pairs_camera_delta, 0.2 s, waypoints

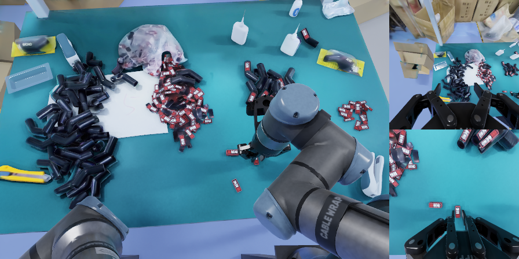R 174 77 761, -1 40 92, 100 -8 4, 23. L -375 -141 425, 1 -9 100, 100 -3 -1, 88. Camera 752, 1 -39 -92

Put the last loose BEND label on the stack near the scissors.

R: position x=-24 y=+22 z=-25 rotation rx=+0.1 ry=-2.9 rz=-6.7 | L: grip=+1
